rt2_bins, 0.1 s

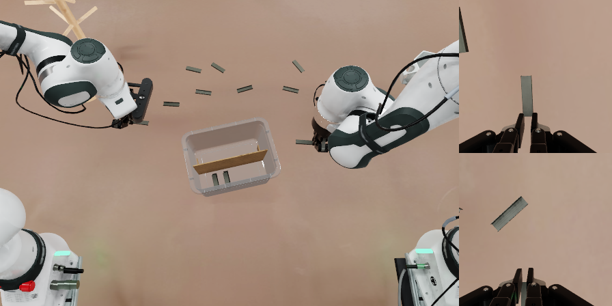R 333 -227 18, 0 0 -100, -100 7 0, 11. L 414 337 15, 1 1 -100, -98 20 -1, 13. Camera -93 20 1037, 36 1 -93, -1 -100 -1

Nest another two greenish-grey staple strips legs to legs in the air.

0 128 128 141 128 131 127 255 129 128 141 126 122 128 255
